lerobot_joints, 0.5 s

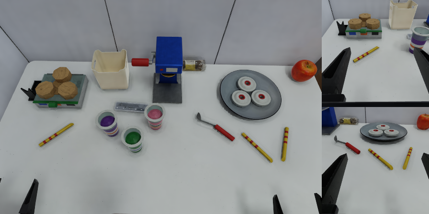R joints 0 -1 -1 -1 4 -1, 120 -321 129, 100 6 4, 6 -100 2, 94. L joints -2 10 -13 4 2 -1, 126 330 172, 100 -2 -5, -2 -100 2, 83. Camera 56 0 656, 50 2 -86, 3 -100 0
{"right_j1.pos": 0.0, "right_j2.pos": -1.1, "right_j3.pos": -0.8, "right_j4.pos": -0.6, "right_j5.pos": 3.8, "right_j6.pos": -0.8, "right_grip.pos": 100, "left_j1.pos": -2.3, "left_j2.pos": 10.0, "left_j3.pos": -13.0, "left_j4.pos": 4.0, "left_j5.pos": 2.0, "left_j6.pos": -0.8, "left_grip.pos": 88}

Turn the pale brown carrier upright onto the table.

{"right_j1.pos": 0.0, "right_j2.pos": -1.1, "right_j3.pos": -0.8, "right_j4.pos": -0.6, "right_j5.pos": 3.8, "right_j6.pos": -0.8, "right_grip.pos": 100, "left_j1.pos": -4.8, "left_j2.pos": 39.7, "left_j3.pos": -36.8, "left_j4.pos": 7.0, "left_j5.pos": 4.6, "left_j6.pos": -1.4, "left_grip.pos": 87}
